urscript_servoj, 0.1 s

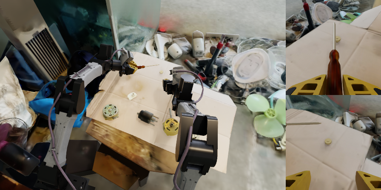R joints 5 119 70 23 -15 -8, 558 -136 111, 84 34 -42, 38 -93 0, 51. L joints -2 152 125 -13 57 35, 619 74 86, 39 -85 -36, -91 -42 0, 17. Camera 10 -113 811, 52 12 -85, 23 -97 0
servoj([0.0871, 2.0747, 1.2180, 0.3997, -0.2659, -0.1411]) # right
rq_move(117) # right
servoj([-0.0278, 2.6569, 2.1775, -0.2277, 1.0026, 0.6165]) # left
rq_move(208) # left

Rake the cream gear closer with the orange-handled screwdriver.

servoj([0.1127, 2.1063, 1.2925, 0.3162, -0.2160, -0.1281]) # right
rq_move(118) # right
servoj([0.0061, 2.4297, 1.8248, -0.0788, 0.9439, 0.5856]) # left
rq_move(221) # left
